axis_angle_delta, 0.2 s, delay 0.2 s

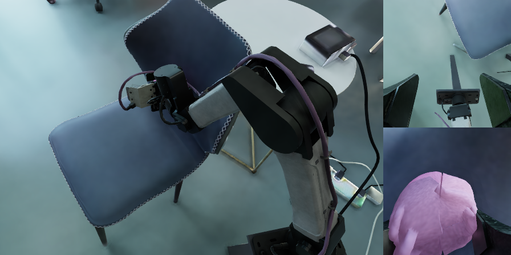R 506 -73 610, 87 18 -46, 46 1 89, 64. L 280 332 899, 45 -1 -89, 0 -100 1, 87. Camera 31 -6 1162, 47 -16 -87, -19 -98 8

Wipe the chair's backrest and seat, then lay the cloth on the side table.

right position: -5.0 -3.8 2.3; rotation: 0.17 -0.19 -0.97 21.0; gripper: 5.8
left position: 0.0 0.0 0.0; rotation: -0.29 -0.18 -0.94 0.1
